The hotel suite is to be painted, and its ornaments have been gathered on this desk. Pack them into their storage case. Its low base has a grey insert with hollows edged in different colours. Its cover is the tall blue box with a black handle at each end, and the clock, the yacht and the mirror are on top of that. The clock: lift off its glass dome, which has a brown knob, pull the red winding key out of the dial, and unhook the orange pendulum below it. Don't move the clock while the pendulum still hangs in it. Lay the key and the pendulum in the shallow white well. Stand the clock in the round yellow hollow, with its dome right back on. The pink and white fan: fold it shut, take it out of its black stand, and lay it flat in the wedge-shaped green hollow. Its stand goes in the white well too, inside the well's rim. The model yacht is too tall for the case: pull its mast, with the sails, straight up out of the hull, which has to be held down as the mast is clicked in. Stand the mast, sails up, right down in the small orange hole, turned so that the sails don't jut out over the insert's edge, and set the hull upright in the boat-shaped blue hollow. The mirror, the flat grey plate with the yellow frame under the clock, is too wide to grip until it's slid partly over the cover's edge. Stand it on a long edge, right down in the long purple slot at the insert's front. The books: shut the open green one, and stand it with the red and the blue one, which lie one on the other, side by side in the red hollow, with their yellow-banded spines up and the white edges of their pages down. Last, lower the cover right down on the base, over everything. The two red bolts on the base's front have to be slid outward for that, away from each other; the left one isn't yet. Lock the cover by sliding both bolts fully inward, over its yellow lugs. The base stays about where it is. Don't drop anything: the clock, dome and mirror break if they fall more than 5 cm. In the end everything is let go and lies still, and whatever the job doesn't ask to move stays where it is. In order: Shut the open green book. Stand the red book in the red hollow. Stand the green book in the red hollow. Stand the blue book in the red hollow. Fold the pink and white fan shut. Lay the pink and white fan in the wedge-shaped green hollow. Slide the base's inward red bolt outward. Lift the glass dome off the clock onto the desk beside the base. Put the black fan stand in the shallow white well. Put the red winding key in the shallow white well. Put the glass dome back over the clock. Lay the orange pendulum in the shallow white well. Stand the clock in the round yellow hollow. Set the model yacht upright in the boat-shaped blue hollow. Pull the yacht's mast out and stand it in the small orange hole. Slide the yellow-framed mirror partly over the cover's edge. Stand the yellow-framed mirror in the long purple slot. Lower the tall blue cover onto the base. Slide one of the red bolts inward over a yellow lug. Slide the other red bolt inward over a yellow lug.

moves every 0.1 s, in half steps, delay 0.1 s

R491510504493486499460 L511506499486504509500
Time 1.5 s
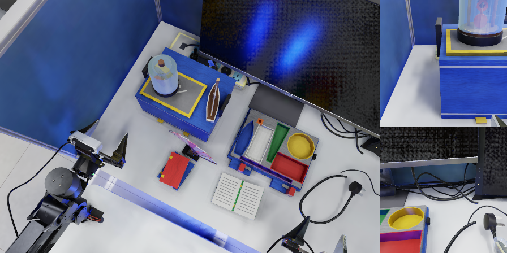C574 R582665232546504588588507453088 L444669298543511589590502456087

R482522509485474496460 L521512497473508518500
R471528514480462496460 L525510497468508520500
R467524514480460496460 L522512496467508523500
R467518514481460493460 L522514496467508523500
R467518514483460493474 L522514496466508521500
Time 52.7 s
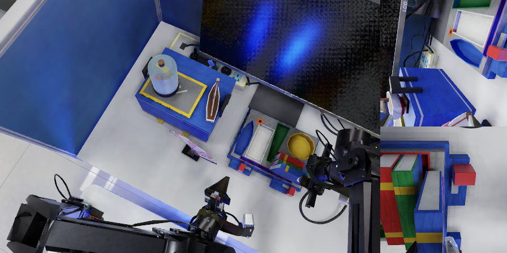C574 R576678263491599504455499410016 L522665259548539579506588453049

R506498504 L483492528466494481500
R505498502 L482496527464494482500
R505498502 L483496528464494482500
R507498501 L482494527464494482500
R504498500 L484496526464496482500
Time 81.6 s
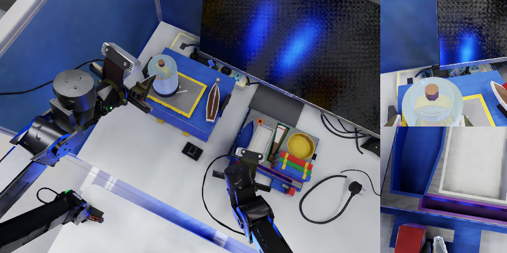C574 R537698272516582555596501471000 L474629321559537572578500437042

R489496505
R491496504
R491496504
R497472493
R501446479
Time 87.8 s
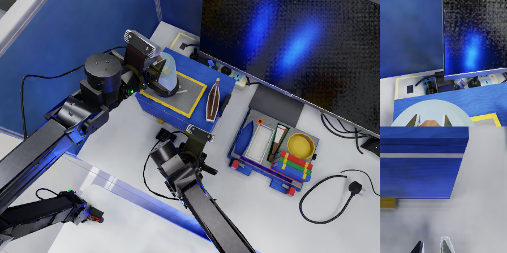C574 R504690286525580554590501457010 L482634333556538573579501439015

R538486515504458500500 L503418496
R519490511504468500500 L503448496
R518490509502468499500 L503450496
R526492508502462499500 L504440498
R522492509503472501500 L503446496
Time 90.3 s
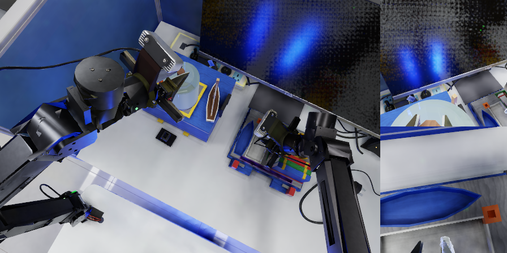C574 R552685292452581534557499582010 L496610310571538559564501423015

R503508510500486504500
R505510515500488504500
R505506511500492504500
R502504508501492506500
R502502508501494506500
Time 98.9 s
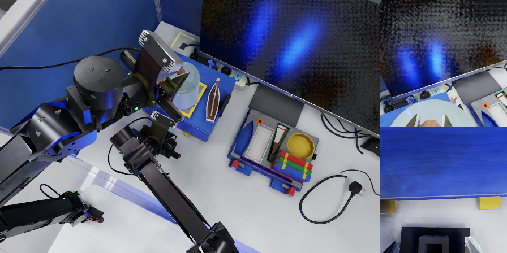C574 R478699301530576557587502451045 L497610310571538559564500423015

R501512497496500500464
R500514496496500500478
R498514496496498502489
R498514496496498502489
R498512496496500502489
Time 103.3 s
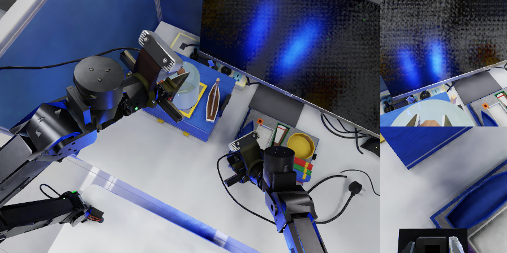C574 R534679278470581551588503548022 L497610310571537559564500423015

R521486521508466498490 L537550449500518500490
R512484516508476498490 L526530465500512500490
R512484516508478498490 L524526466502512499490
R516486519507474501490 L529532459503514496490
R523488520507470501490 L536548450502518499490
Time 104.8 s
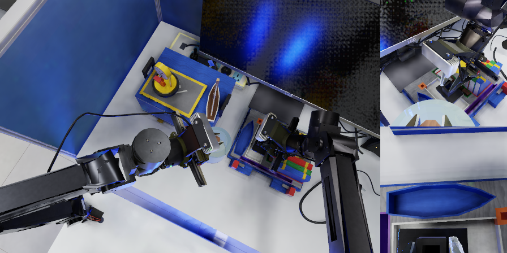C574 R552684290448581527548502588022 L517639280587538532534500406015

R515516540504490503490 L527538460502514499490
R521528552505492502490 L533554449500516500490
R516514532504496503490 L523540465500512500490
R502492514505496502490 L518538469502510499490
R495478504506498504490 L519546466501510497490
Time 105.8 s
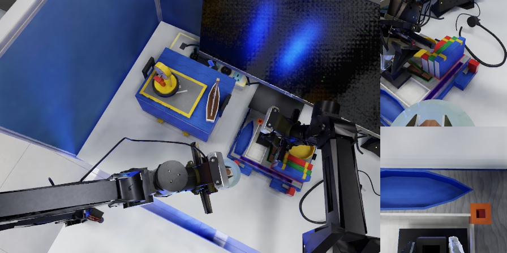C574 R557691297446581524543502590022 L525660264591538518519500402015

R496484502 L501522493
R498490501 L499522494
L498530492
L497526493
L497520495
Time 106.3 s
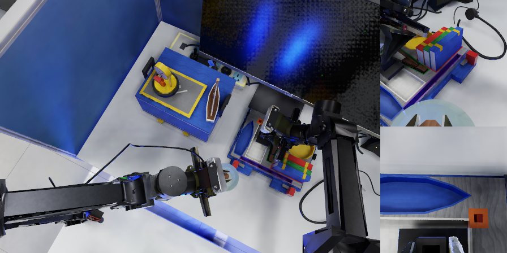C574 R556689297446580525542500591022 L524666262591537517518501402015

L499518494
L499518494
L497520495
L498518496
L499512498
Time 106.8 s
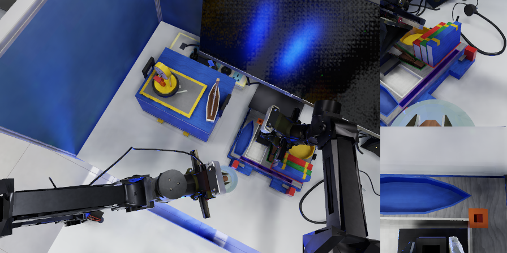C574 R556689297446580525542500591022 L524670261591537517518501402015

L499506498
L497504499
L497506499
L497504499
hold
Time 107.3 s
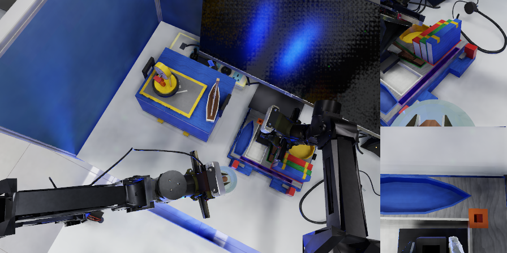C574 R556689297446580525542500591022 L524671261591537518518501402015

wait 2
R498510501499502503490 L500512500
R495520503 L502524499
R495524504 L502530499
R496524506498504501490 L502524499
R499520507 L504514500
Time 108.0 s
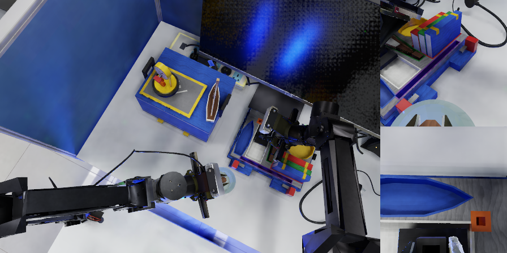C574 R556691298445580526542500591022 L524675261591538518518501402015

R502516508 L504510500499502498490
R503514505 L502506499
R503512505 L500506500
R502510504498500501515
R503510501498500501515
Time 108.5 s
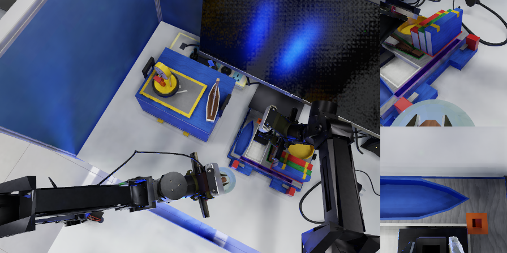C574 R556692299445579526543500590023 L524677261591537518519501402015

R502512499498502501510
R505516497
R505512497
R504510500
R504508500 L500500500500500500529
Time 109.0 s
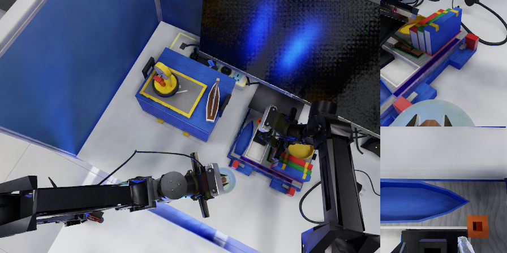C574 R555693299444579526543501590035 L524677261591537517518501402015

R504506498 L500500500500500500529
L499504498498500501521
L497508499499500503505
L497508499
L497508499
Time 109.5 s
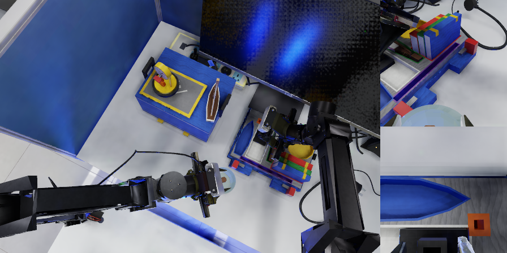C574 R555694299445579526544501590035 L525676261592536517518501402043

L497508499
R505472497 L497508499
R511444495 L497506499
R511426477504506503507 L471482496
R508424456505514506507 L445458491
R501430442508526512500 L443442510497492512508
R497438439512532516500 L450450531492484526508
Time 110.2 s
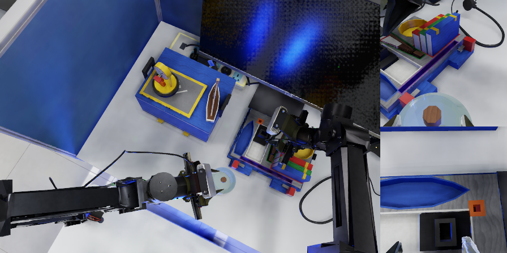C574 R558681293446578531550500587041 L518671260591537517518500402045

R497442444515534517500 L459464544489478532505
R498444450517532516500 L462476550490478534500
R499458465512524512500 L472486538491484527500
R499456461511524513500 L468478544491482527500
R498450445512530516500 L460468559490476529500
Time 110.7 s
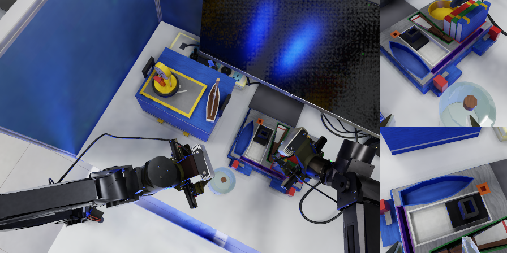C574 R558670279450570551570499571041 L511662269579556525531499405051

R496460464511520513500 L455466564491476527500
R499478494508508507500 L449478560492476524500
R497500504 L449482556493478521500
R496498502 L466488536495486513500
R497496504 L466488536497488508500
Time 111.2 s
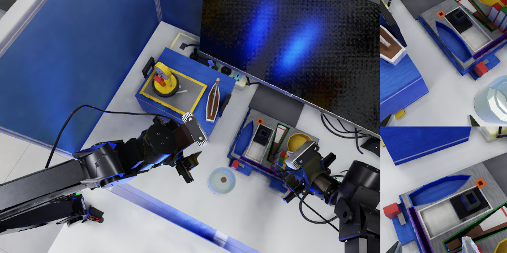C574 R559664273453565559578500563041 L502654284563570534548500412051

R495496504 L458486547496486506500
R497496504 L453478558496482506500
L469484537498490505500
L468486535498490505500
L462484545497488504500
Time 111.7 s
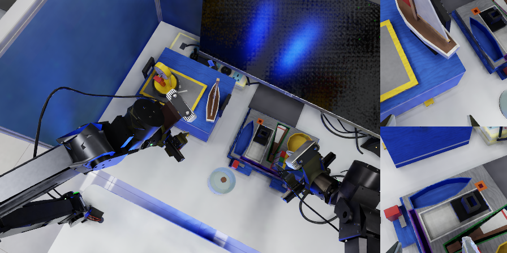C574 R558664273452564560578500563041 L493650294555574539558500419051

L453478558497484504500
L469486537499492503500
L470488534497492504500
L464484544497490504500
L457480554498486505500
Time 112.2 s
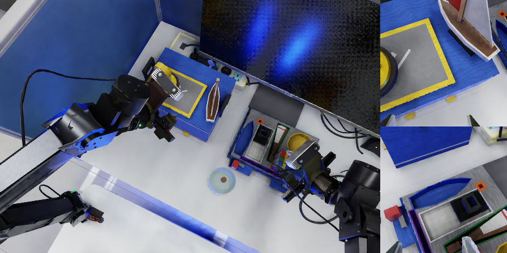C574 R558664273452564560578500563041 L485647305549576543566499425051

L469488537500492504500
L475490527499494503500
L477490527498494501500
L480490527498494501500
L482492522499496503500
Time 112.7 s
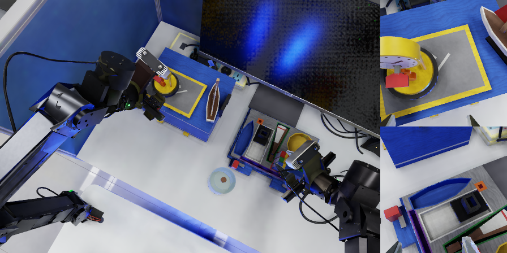C574 R558664273452564560578500563041 L478644315543577546573500431051

L485492516499496503500
L488492512
L490494511
L490496511498498501500
L490494511
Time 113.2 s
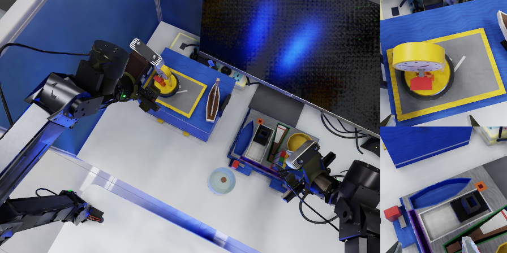C574 R558664273452564560578500563041 L475643319541578547575501434051

L490494511498498501500
L495496507
hold
hold
L499496498
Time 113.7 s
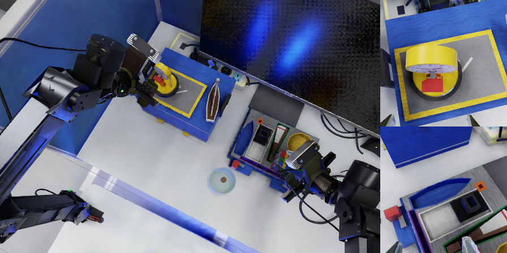C574 R558664273452564560578500563041 L473642321540579547576500435051

hold
hold
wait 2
R476504483505510502500 L504510509
R453508467510518506500 L511522514
R442504463514524506500 L515532522
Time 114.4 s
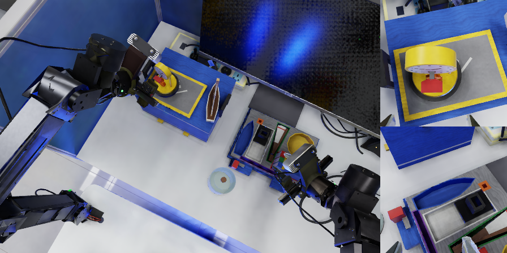C574 R555665270452562562579500561041 L474643321540579547576500435051

R449504467516528506500 L515530522
R449504467514530506500 L514526520
R452504470514532506500 L513524518
R454504469514532506500 L511520514
R453504467515532508500 L511516513
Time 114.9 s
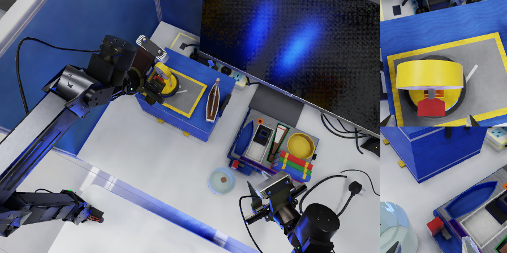C574 R539666260461552576589498546041 L476650325540579546576500435051

R458504469515532508500 L507512510
R480500485510524506500 L503508507
R489498490509522505500 L503506505
R482500486508520503500 L503504505
R481502485508520503500 L503504505
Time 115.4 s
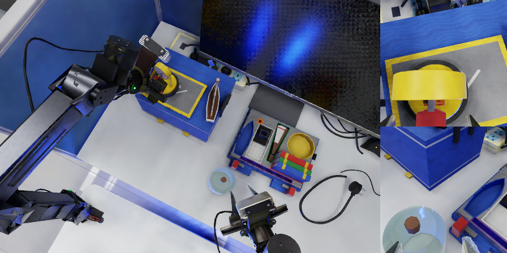C574 R529667253471544585595499532041 L477651326540579546576500435051

R490500489508518503500 L502504504
R497500493508516503500 L502504504
R497500495505514502500 L502504504
R497498495505514502500 L500504504
R498498496505512502500 L502504504
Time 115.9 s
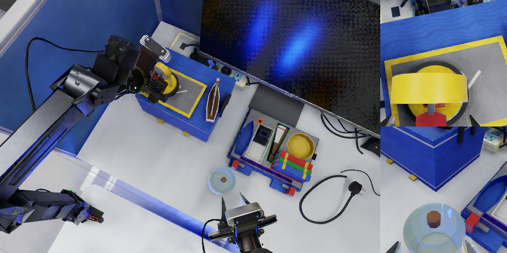C574 R524668250477540589597500525041 L478652327540579546576500435051

R500500496505512502500 L502504504
R501498497505512502500 L501504502
R504498500504510500500 L501504502
R508498503502508499500 L502504504
R510500502502506499500
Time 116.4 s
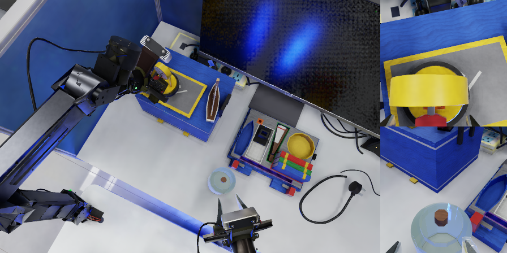C574 R522668249480538590598501522041 L478652327540579547576500435051

R510500502
R508498503
R507500501
R507500501
R503500501
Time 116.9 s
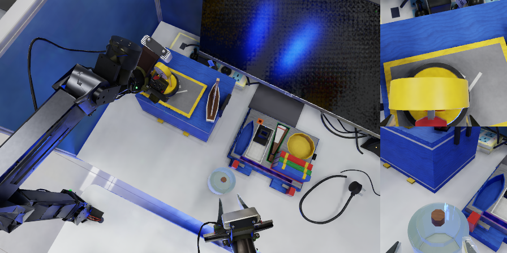C574 R523668249481538591598500520041 L478653327540579547576500435051

hold
hold
hold
hold
R496516524 L500500500500500500460
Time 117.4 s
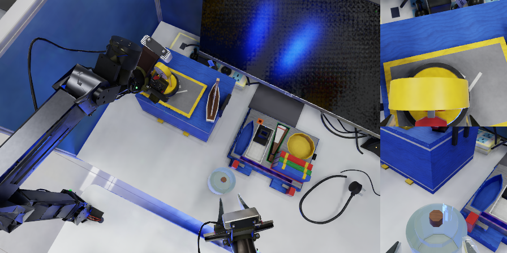C574 R523668249482537591598500519041 L478653327540579547576500435051

R493532550 L498498501500500500460
R489532556 L498498501500500500474
R486522553504496503500 L500500500500500500490
R487510542505496502500 L499500498500500500490
R489500532505498502500 L500498500500500500490
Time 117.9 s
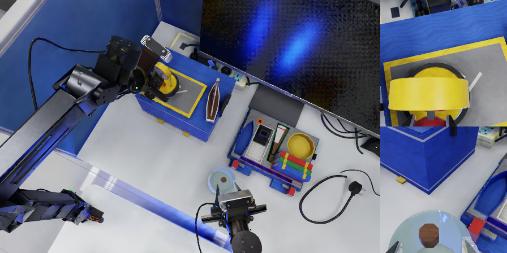C574 R522677259483539590598501518041 L478653327540579547576500435021

R493494521 L494500492
R495496513 L489500486
R495496509 L484500481
R495496507 L483500479
R496496506503496501465 L474498470
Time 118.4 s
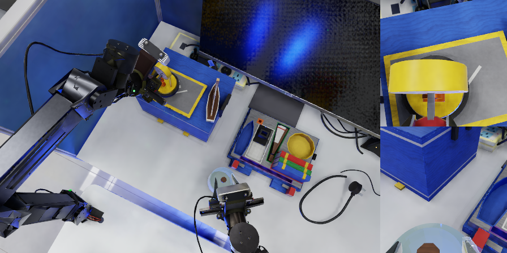C574 R521678263483538591598501518041 L476653325540579547576500435021

R497496504503496501465 L466496461
R496496502502498499479 L478496473
R498498501500498500492 L494498487
R498498501500500500492 L500502496
R498498501500498500492 L500502496
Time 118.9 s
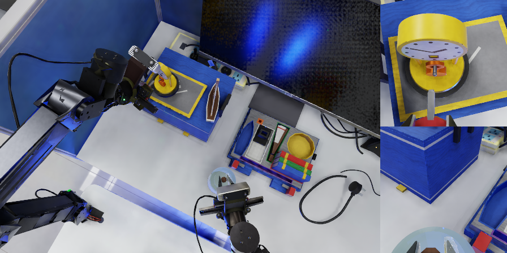C574 R521677263482537591598501519015 L472652320540578547576500435021

R500486500 L517504470
R500474500 L533506444500506500490
R500466500 L538504437499506498490
R508442498 L536502445
R517424494 L536504450502500499490
R522416491 L537504449502502499490
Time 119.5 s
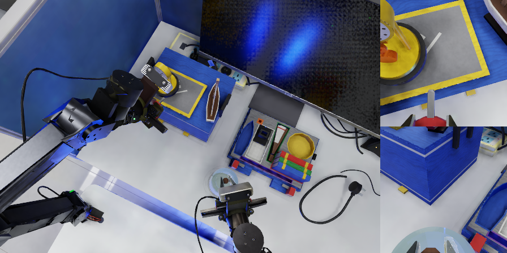C574 R522671262482539590598501519015 L479654308542579544572500431021

R515444495 L525502468
R524454491 L531502472
R536448487 L542506468
R546430485 L552510461501500497490
R529448491 L535506476
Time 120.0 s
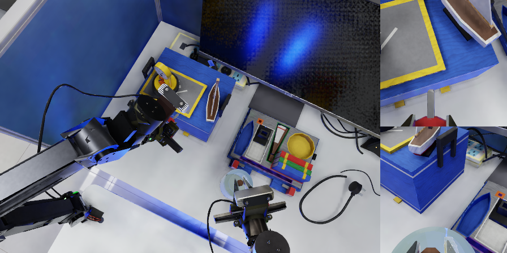C574 R530658260483539591598501518015 L489656297543579543570501429021

R530458488 L538506482
R541454483 L548510479
R553440481504496500490 L560512473
R534454488506494499490 L541504484
R531464485504494498490 L542504486501494497490
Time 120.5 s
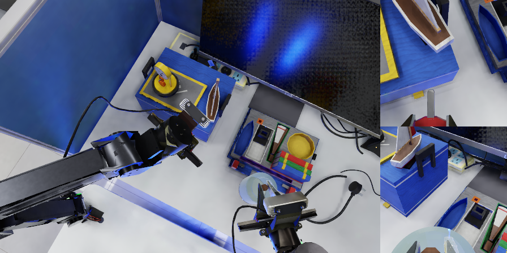C574 R541648256484538591598501517015 L500659290543579543569501428021

R541458480 L551504482501494497490
R556446478 L561512475
R532460484506494499490 L540506485
R532470483504494498490 L540508492503494496490
R544466476 L552512493503492496490
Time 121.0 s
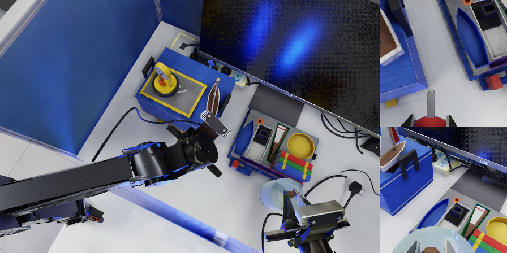C574 R553641252484539591599501517015 L511662285543579543570500429021

R557458475504498498490 L565522487501492497490
R530470483504496498490 L541512493502494499490
R529476482504494500490 L539514499504492498490
R544472476504496500490 L548520503504488498490
R558468472 L559532498501488497490
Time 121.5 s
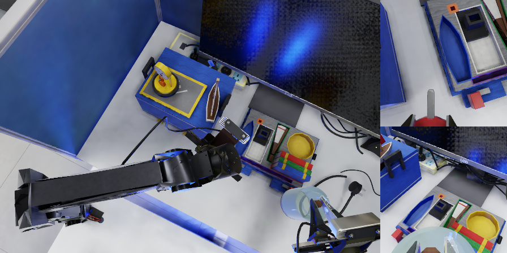C574 R566636247487539591599501514015 L523668283541579545573500432021

R531474481504494498490 L538518501501490497490
R500486491503492501490 L540518505503488496490
R486488498504492500490 L551526509504486498490
R487488502504492500490 L556538506502486499490
R489488501504494500490 L556538506502484499490
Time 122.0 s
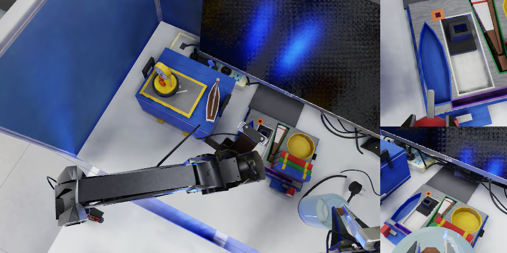C574 R573634244488539591599501513015 L535676282538579547578500437021

R489488501504494500490 L554534507502484499490
R489488501505494502490 L549534505502486499490
R492492502504496500490 L527522505503490501490
R496494502 L523514507503490501490
L523512507503490501490
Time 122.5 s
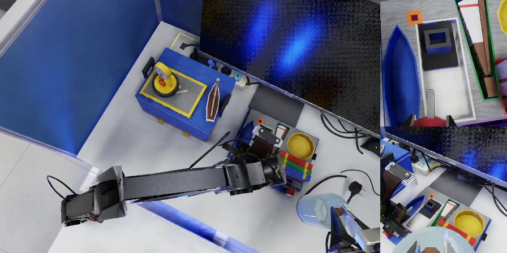C574 R572633244486538592599500515015 L547685283535579550583499444021

L520516506503492501490
L514516502504492503490
L513508505503494501490
L511506504503494501490
L509504505503494501490
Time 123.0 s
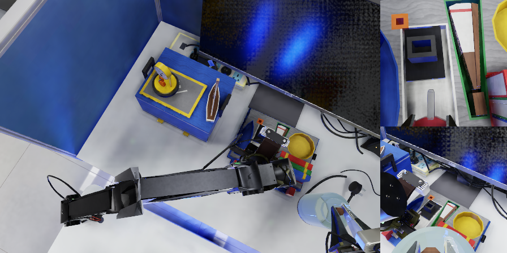C574 R572632244486537592599499515015 L553689283533579552585499447021

L506504504503494501490
L506506504
L506504504
hold
L497498504
